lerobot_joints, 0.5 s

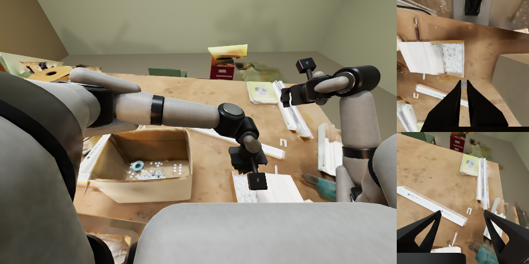R joints -8 30 18 -136 47 89 19, 553 -309 345, 75 -13 -65, 2 -98 21, 89. L joints -66 22 -84 -113 -28 -3 -77, 320 -90 203, -5 0 -100, -3 100 0, 11. Torso joints 707. Base. Camera 62 58 659, 70 0 -72, 0 -100 0
{"right_j1.pos": -7.9, "right_j2.pos": 29.9, "right_j3.pos": 18.2, "right_j4.pos": -136.2, "right_j5.pos": 46.6, "right_j6.pos": 89.1, "right_j7.pos": 19.2, "right_grip.pos": 99, "left_j1.pos": -65.5, "left_j2.pos": 22.1, "left_j3.pos": -83.6, "left_j4.pos": -113.1, "left_j5.pos": -27.9, "left_j6.pos": -3.1, "left_j7.pos": -77.2, "left_grip.pos": 13, "t1.pos": 707.3, "forward.pos": 0.0, "left.pos": 0.0, "turn_left.pos": 0.0}

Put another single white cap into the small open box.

{"right_j1.pos": -7.9, "right_j2.pos": 29.9, "right_j3.pos": 18.2, "right_j4.pos": -136.2, "right_j5.pos": 46.6, "right_j6.pos": 89.1, "right_j7.pos": 19.2, "right_grip.pos": 99, "left_j1.pos": -57.8, "left_j2.pos": 13.7, "left_j3.pos": -88.8, "left_j4.pos": -102.8, "left_j5.pos": -35.1, "left_j6.pos": -1.0, "left_j7.pos": -73.3, "left_grip.pos": 6, "t1.pos": 707.3, "forward.pos": 0.0, "left.pos": 0.0, "turn_left.pos": 0.0}
